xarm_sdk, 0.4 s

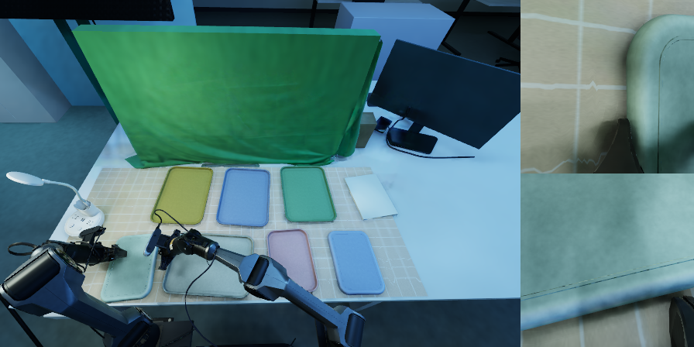R 256 324 13, 9 67 -74, 99 -14 0, 0. L 238 485 25, 27 -28 -92, 10 -94 32, 60. Camera -43 -36 870, 63 -2 -78, 0 -100 2
right.set_servo_cartesian([255.6, 324.0, 13.3, -179.7, -42.5, 81.6])
right.set_gripper_position(0)
left.set_servo_cartesian([237.9, 484.9, 24.6, 160.9, -13.3, 10.4])
left.set_gripper_position(511)

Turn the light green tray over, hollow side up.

right.set_servo_cartesian([255.5, 323.7, 13.3, -179.7, -42.5, 81.6])
left.set_servo_cartesian([237.0, 473.7, 23.5, 160.6, -12.7, 10.9])
left.set_gripper_position(505)
